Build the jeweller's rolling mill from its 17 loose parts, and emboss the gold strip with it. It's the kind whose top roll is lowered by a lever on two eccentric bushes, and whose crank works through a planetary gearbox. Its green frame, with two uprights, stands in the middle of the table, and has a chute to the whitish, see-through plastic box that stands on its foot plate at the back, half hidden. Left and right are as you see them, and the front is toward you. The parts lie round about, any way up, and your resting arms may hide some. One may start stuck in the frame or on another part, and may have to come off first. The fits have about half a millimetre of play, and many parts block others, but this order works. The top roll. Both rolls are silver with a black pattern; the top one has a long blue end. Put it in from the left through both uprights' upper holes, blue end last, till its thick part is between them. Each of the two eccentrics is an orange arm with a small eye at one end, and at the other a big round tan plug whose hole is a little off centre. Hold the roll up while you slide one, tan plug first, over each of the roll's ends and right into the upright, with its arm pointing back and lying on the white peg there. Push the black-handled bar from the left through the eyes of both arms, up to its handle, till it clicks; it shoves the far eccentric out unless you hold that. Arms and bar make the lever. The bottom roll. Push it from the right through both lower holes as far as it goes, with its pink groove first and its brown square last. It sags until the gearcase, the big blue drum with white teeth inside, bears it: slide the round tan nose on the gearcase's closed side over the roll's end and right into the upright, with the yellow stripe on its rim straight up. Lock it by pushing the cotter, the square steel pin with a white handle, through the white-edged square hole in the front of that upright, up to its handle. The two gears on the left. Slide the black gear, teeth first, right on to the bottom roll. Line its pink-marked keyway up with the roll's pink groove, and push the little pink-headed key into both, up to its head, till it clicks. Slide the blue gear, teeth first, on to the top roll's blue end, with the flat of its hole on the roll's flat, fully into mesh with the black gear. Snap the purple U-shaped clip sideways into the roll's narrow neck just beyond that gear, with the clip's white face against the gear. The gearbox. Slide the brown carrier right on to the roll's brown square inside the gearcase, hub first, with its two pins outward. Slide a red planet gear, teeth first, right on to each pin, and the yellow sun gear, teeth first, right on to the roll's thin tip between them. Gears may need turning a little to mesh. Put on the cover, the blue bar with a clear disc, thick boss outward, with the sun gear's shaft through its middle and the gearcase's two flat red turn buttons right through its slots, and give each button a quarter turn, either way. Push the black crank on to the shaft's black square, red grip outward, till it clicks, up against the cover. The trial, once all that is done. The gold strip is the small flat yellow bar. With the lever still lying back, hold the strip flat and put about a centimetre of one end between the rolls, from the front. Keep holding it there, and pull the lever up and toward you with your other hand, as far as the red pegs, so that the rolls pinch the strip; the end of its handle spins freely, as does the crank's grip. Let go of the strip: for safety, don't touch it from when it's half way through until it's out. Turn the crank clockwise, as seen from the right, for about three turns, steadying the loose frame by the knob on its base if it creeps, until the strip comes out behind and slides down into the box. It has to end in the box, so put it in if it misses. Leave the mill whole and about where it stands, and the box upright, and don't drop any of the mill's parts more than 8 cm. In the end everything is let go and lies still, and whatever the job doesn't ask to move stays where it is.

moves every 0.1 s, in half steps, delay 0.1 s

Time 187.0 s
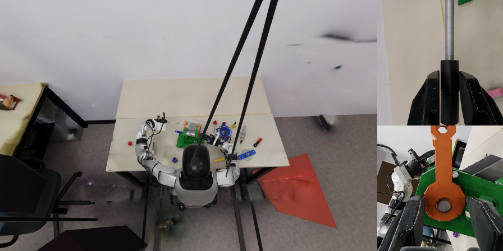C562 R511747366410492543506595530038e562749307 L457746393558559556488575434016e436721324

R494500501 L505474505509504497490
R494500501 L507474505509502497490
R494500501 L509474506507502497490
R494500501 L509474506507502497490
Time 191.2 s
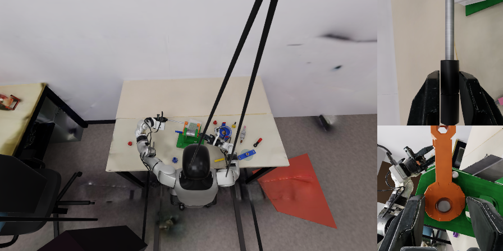C562 R511747366410492543506595530038e562749307 L459742394565554554487578438016e440719328

R494500501 L512484502505502497490
R494500501 L508484501507500497490
R494500501 L506484501507500497490
R494500501 L508482501506502499490
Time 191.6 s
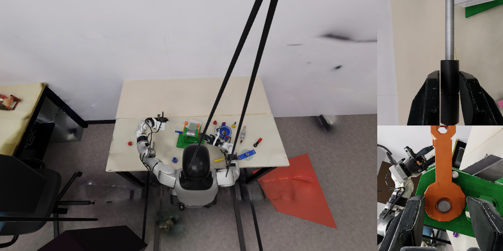C562 R511747366410492543506595530038e562749307 L460743394565554554488577438016e439719328

R494500501 L508480503504502499490
R494500501 L506482501
R494500501 L506482501
R494500501 L506484501506502499490
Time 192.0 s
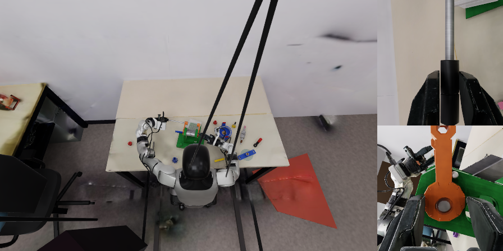C562 R511747366410492543506595530038e562749307 L460742394565554554487577438016e439720327

R494500501 L506484501505502497490
R494500501 L504486501
R494500501 L506484501
R494500501 L506486501
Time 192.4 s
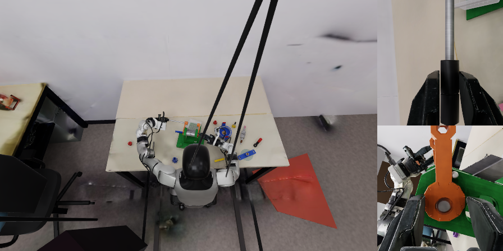C562 R511747366410492543506595530038e562749307 L461742394565553554488578438016e438720327

R494500501 L508486499
R494500501 L508484499
R494500501 L510484500
R494500501 L508484499
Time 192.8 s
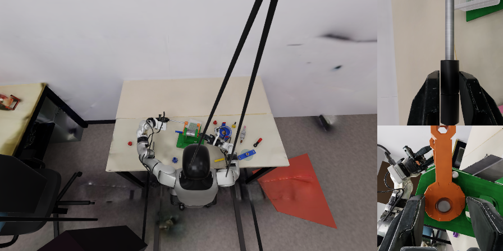C562 R511747366410492543506595530038e562749307 L462742394565553554488577438016e438720326

R494500501 L508484499
R494500501 L506484501506502499490
R494500501 L506484501506502499490
R494500501 L506484501506502499490
